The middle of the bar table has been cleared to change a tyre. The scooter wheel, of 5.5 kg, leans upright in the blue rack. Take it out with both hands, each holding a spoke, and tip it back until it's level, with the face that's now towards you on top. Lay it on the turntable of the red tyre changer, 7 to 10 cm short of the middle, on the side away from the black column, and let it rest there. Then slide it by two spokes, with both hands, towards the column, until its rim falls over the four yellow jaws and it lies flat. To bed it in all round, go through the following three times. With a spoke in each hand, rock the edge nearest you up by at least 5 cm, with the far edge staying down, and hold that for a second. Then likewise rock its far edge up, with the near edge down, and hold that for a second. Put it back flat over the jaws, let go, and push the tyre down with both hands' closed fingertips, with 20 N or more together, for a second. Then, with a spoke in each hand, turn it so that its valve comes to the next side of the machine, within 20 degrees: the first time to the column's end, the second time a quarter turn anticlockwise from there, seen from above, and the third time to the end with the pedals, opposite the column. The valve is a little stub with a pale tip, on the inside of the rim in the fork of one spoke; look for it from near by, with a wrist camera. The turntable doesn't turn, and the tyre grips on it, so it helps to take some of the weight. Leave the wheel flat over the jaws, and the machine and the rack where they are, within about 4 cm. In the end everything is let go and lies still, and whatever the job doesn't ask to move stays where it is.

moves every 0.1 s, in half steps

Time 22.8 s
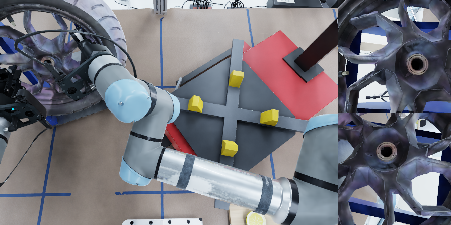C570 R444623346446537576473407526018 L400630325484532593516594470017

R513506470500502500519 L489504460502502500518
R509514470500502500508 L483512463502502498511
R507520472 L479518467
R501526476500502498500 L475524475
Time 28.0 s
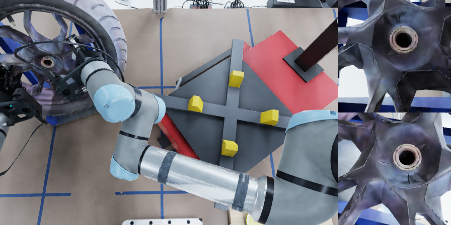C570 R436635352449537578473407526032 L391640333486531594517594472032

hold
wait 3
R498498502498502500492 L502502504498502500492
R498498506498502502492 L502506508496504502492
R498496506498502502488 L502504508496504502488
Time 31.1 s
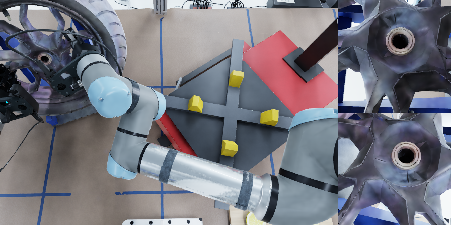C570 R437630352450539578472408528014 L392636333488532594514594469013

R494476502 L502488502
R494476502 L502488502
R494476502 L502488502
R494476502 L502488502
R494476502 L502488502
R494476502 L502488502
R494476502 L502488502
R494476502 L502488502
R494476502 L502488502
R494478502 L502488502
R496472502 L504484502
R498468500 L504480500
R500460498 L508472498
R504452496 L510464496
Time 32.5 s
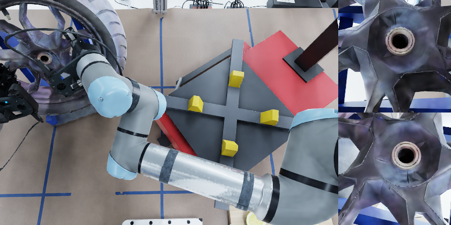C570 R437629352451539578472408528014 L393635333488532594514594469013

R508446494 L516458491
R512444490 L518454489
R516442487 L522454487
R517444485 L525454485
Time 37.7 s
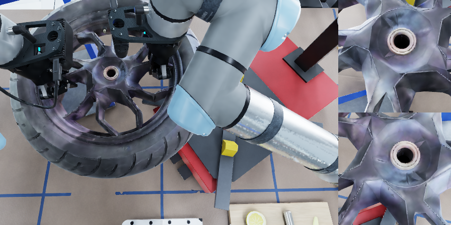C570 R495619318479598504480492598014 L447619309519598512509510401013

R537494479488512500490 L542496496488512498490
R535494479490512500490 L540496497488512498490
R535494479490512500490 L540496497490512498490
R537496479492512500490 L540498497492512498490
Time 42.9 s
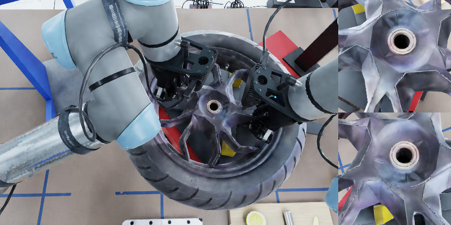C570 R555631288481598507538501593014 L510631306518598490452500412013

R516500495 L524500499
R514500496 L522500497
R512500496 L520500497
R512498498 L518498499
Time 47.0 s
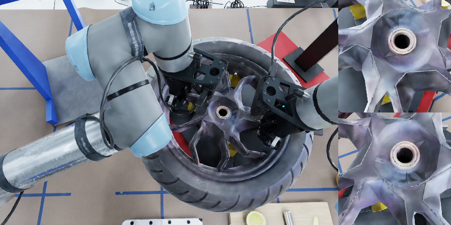C570 R561636286484598508538499592014 L516637305521597492452503413013

R494508502508500488490 L502524502507500486490
R494508502509500486490 L504524502509500484490
R494506500509500486490 L504522502509500484490
R494502500508500490490 L504516500508500488490
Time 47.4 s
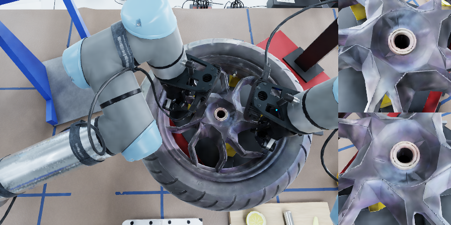C570 R561638286490599511538493592014 L516641305526596495452508413013

R494502500508500492490 L504514500506500488490
R494502500506500492490 L504514500506500490490
R494502502506500494490 L504512500506500490490
R494504502506500494490 L504512502506500492490
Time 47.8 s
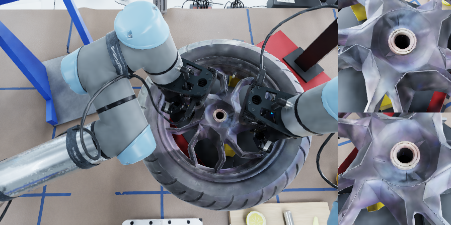C570 R561639286494599514538490592014 L517643305530595497452512413013

R494504502504500496490 L504512502504500492490
R494504502 L504510502504500494490
R494504502504500498490 L504508500502500494490
R494504502 L504508500
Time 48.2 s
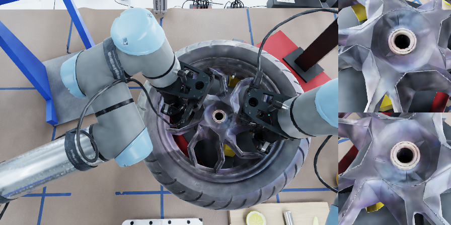C570 R561640286496599515537488592014 L517645305532595498453514413013

R494504502 L504508500
R494504502 L504508500
R494504502 L504506500
R494504502 L504504500
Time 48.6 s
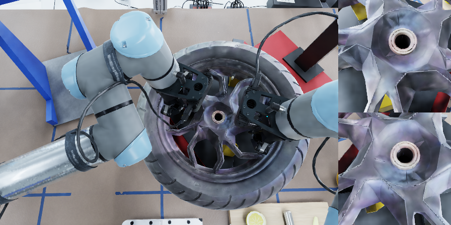C570 R561641286497599515537487592014 L517646305533594498453515413013

R494504502 L502504500
R496502502
R496502500 L502502500
R496500500500500502516 L502500500502500498516
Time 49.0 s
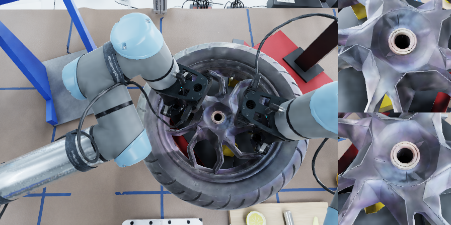C570 R561642286496599516537487592014 L517647305533594498453515413013

R498500500500500502516 L502500500502500498516
R498500500500500502516 L500502498502500498516
R498500500500500502516 L500504498500500500516
R498500500500500500512 L498504498500500500514
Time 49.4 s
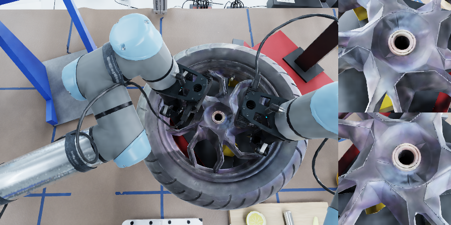C570 R561642285496599516537487592030 L517647305534594499453516413029

L496508496
R500502500 L496510496
R500504500 L496512496
L496510496
L498508498
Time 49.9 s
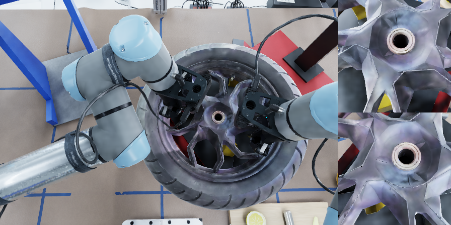C570 R561643285496599515537487592030 L517648305534594499453516413029

L498506498
L498506498
L498504498
L498504498
L500504498
hold
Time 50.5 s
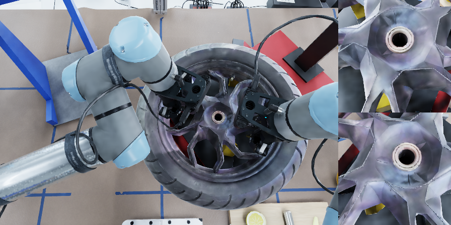C570 R561643285496599516537487592030 L516648305534594499453516413029

hold
hold
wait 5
R500500500500500502495 L500498502500500502495
R502502502500500504495 L502496502500500502495
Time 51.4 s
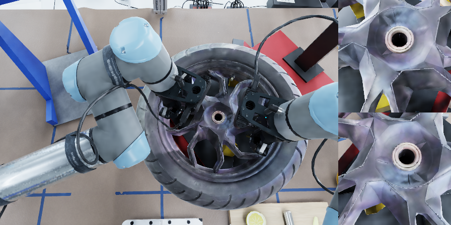C570 R561643285496599516537487592030 L516649305534594498453515413029

R502504502500500504495 L502496504500500504495
R502506502500500506490 L504496504
R504506504 L504496504500500506500
R502506502 L502496504
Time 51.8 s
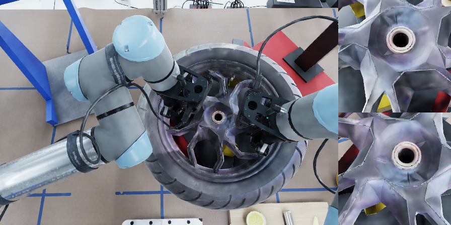C570 R561643286494599516538488592023 L517648305532595498453515413024

R502506502 L502498504
R500506502500498502500 L502500502
R500502502 L500500502500500502493
R500500502 L500498500500500500493
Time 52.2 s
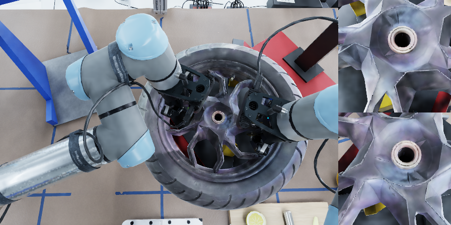C570 R561644286493599516537488592019 L517648306531595499452514413024

R500498502500500502495 L500498500500500500490
R500498502500500500495 L500498500500500500490
R500498500500500500495 L500498500500500500494
hold
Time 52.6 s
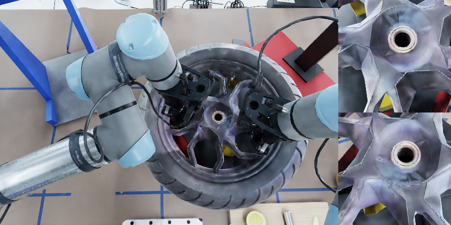C570 R561644286493599516537488592015 L517648306530595498452514413015

hold
hold
R500498500500500500486 L500498500500500498486
R500498500500500500486 L500498500500500500486
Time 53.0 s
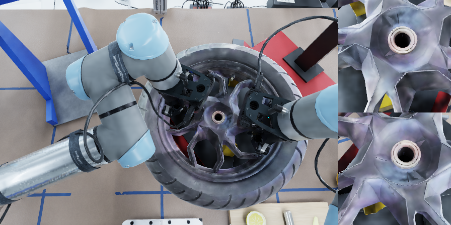C570 R561644286493599515537488592014 L517648306530595498452514413014

R500500500500500500486 L500500500500500500486
hold
L500500502500500500487
L500500502500500500487
R500498500 L502498502500500500487
L502496500
R498496500 L504494502
R498494500 L506490502
R498492502 L506488502
R496492502 L506486502
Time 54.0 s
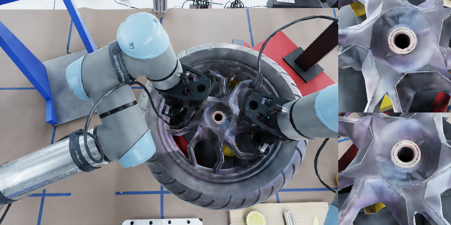C570 R561644286493599515537488592014 L517648305530595498452513413013

R496490502 L506484504
R496488502 L506482504
R496486502 L506480504
R496484502 L506478504
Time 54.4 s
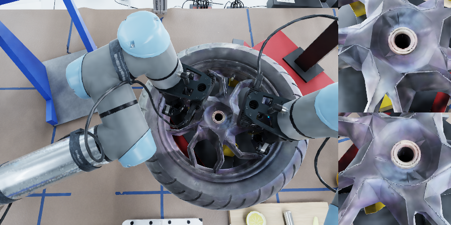C570 R561643286494599515537488592014 L517647305530595498452513413013

R496484500 L506478502
R494484500 L504478502
R494484500 L504478500
R492486500 L502480500
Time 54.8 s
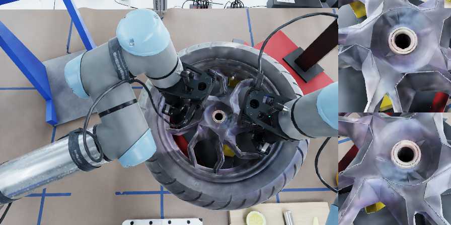C570 R561642286494599515537488592014 L517646305530595498453513413013

R492486500 L502482500
R494488500504500502490 L502482500504500498490
R494490500 L504484500
R494490500 L504486500
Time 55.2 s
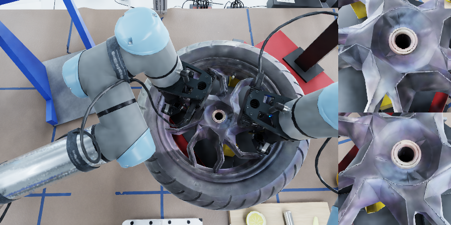C570 R561641285494599516537488592014 L516645305530595499453514413013

R496494500 L506490502
R498496502 L508494502
R502498506 L512496504
R506498508 L516496507
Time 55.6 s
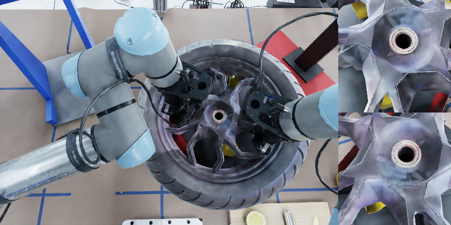C570 R561641285494598516537487592014 L517645306530595499453514413013

R510500512 L520496509
R514500513 L522496511
R514500513 L524494513
R517500515 L524494513
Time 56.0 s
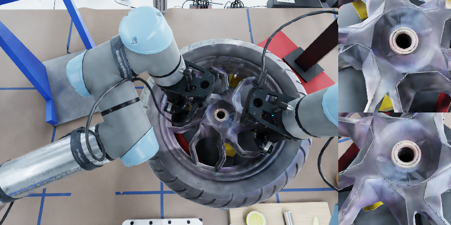C570 R562641287493598516537487592014 L518645307530595499453514413013

R517500515500500504490 L524492513
R517500515 L524492513500500500490
R517502515 L525490515
R517502515498500506490 L525490515498502502490
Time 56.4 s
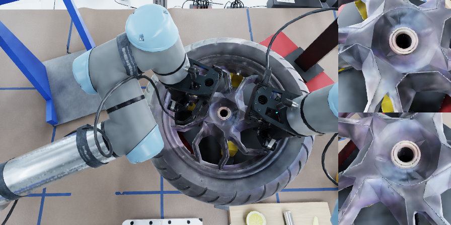C570 R565642288493598516538488592014 L520645308529596499453514413013

R515502515 L525490515
R515502515 L525492515498502502490
R515504515498500506490 L525492515498500504490
R515504515498500506490 L522492513
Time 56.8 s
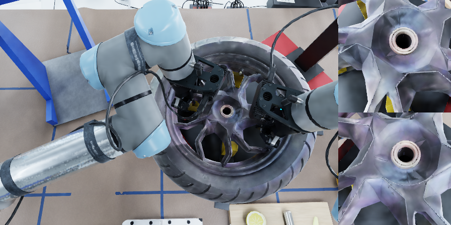C570 R567642289491598515538490592014 L523646310528596498452512413013

R515504515498500506490 L522492513498500504490
R515504515498500506490 L522492513
R515506515498500506490 L522492513498500504490
R515506515498500506490 L524494513
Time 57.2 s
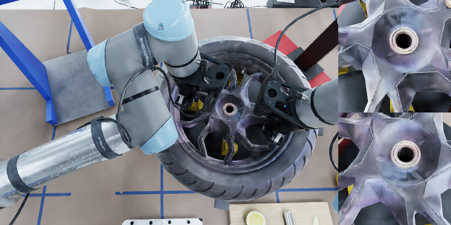C570 R569643291489598514538492592014 L524646311526597497452510413013

R515506515498500506490 L524494513496500504490
R515506515498500506490 L524494513
R515506515496500506490 L524494513496502504490
R515506515496498508490 L524494513
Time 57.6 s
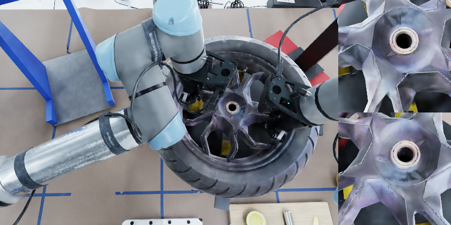C570 R571644292487598512538494592014 L526647312523597495452507412013

R514508513496498508490 L524494511496502504490
R514508513498498508490 L524494511
R514508513498500506490 L524494511496500502490
R512508514498500506490 L522496511496500502490
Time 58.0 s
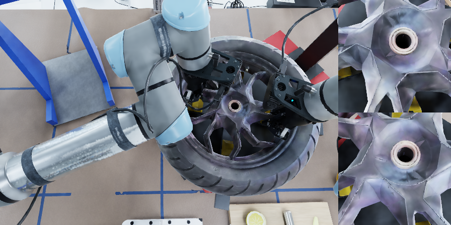C570 R573646294485598510538496592014 L528647314521597494452505412013

R512508514496500506490 L522496511496500502490
R512508514496500506490 L522496511496500504490
R510506510496500506490 L520494509
R510504510 L520492509
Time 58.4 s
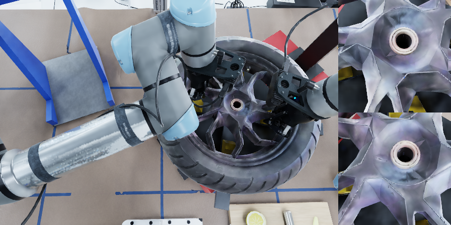C570 R574647295483598509538498592014 L530648315520598492452503412013

R508502510 L518492509498500502490
R508502510498500504490 L518492509
R508502510 L518492509496502500490
R506502510498500504490 L518492507
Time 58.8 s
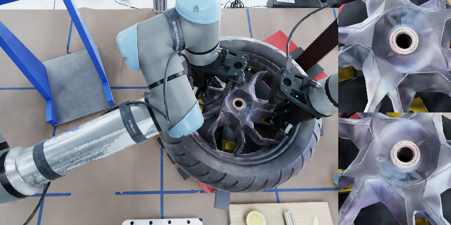C570 R576648296482598508539500592014 L531648316518598491452501412013

R506502508498500504490 L516492507496502500490
R506502508498498504490 L516492505
R504500506 L514490505
R502500506498498504490 L514492503498500500490
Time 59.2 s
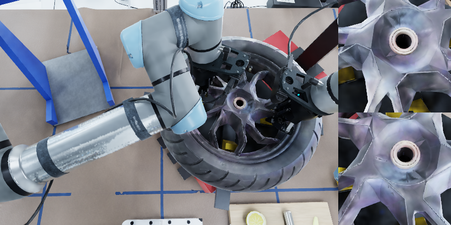C570 R577648296481598506538502592014 L532649316518598489452499412013

R502500506 L512492506
R502500506498500504490 L512492506498500500490
R500500504 L512492504
R500500504 L510492504
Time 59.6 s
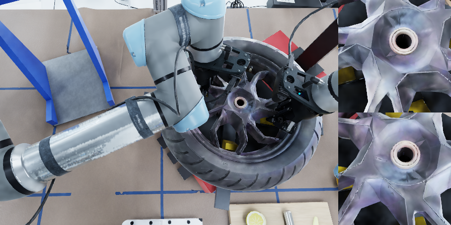C570 R577649297480598505538503592014 L533649317517598488452498412013

R498502504 L510494504
R498500502 L508492502
R498500502502500500490 L508494502502500498490
R498502502 L508494502504500496490
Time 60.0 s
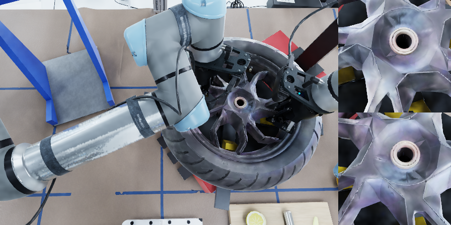C570 R577649297480598505538503592014 L533650317517598488452498412013

L508494502
R498502502504500500490 L508496500
L506498498
R498500500 L506498498504502498490
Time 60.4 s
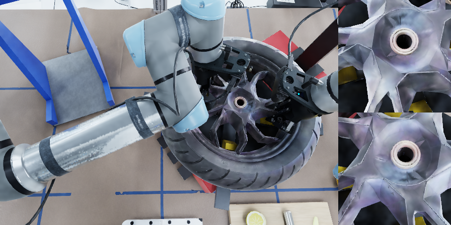C570 R578650297480598506538502592014 L533650317518598490453499412013

L506498498
L506496498
L506496498
L506496498
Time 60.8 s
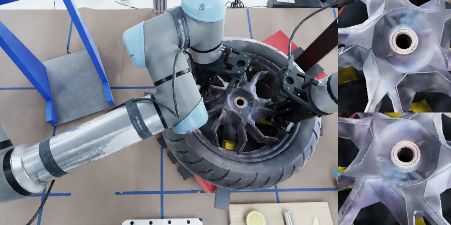C570 R578650297480598507538501592014 L533650317518598490452500412013

L506496498
L506496498
L506496498
L504496498
L504496498
L504496498
L504496498
L504496498
L504496498
R496496502 L504492500
R496492506 L504488504
R496490506 L504486504
R496488506 L504484504
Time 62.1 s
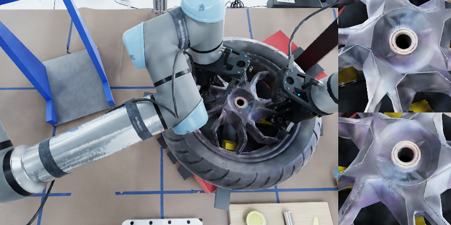C570 R577650297480598507538502592014 L533650317518598491452501412013

R496486506 L504482502
R496486504 L504480502
R498486504 L506480502
R498486504 L506478502498500500490
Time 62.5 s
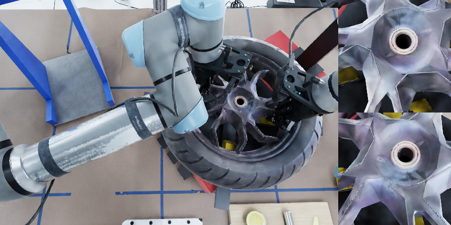C570 R577649297480598507538502592014 L533649317518598491452501412013

R498486504498500502490 L506478502494500500490
R498484506494500502490 L506476504492500502490
R498480506490500504490 L508474504488500502490
R500478508488500506490 L506472504486500504490
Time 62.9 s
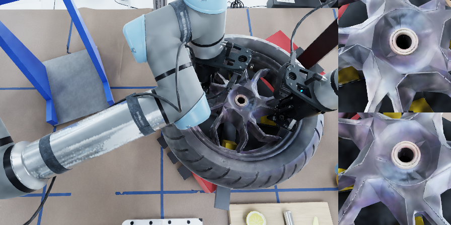C570 R577647298479598505538503592014 L533647318517598489452498412013

R500478508486500506490 L508470506486500506490
R502476510486500506490 L508468506484500507490
R502476510484500507490 L508468506484500507490
R502478510484500509490 L508470506484500507490
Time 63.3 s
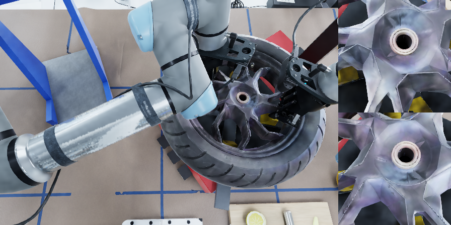C570 R578644298477597499538510592014 L533645318514597482452491413013

R502478510484500509490 L508470506484500507490
R502480510484500509490 L508470508482500507490
R502484510486500506490 L508476508484498507490
R502488510486500506490 L508480506486498504490
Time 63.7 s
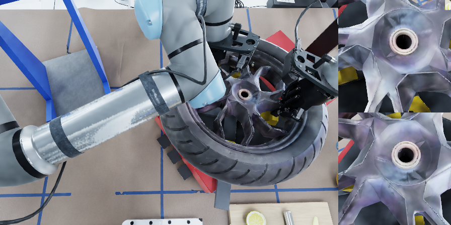C570 R578642299474596493538517591014 L534643319511597477452485414013

R502492508490500504490 L508484506488498504490
R500496508492500504490 L508486504490500502490
R500498506494500504490 L506490504494500502490
R500502506 L506494502
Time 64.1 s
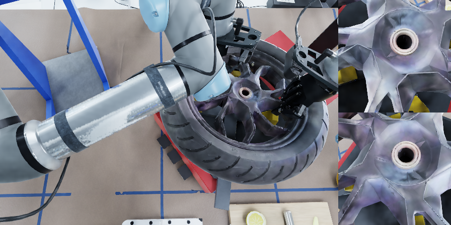C570 R578642300472595489537521590014 L534642320509596472453480414013

R500502504 L506494500
R500502504 L506494500
L506494500
L506494500
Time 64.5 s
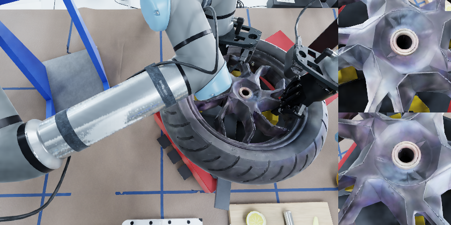C570 R578642300471595488537522590014 L534642320509596472453479414013

L506494500
L506494498
L504492498
L504492498
L504492498
L504492498
L504494498
L504494498
L504494498
L504494498
L504494498
L504494498
L504494498
L504494498
L504494498
R500494502 L504488498
R500488502 L504484498
R500486502 L504480498
R500484502 L504478500
R498488502502500498490 L504482500
R500500500500500500490 L500500500
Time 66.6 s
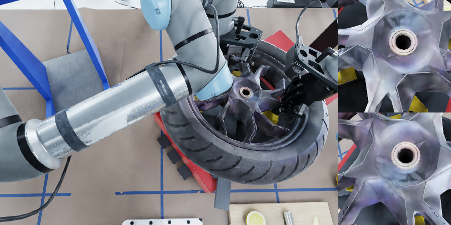C570 R578641300471595489537522590014 L534641320509596472452479414013

L500500500
R502494506 L502494506
R506488514 L506486514
R509482520 L509480520
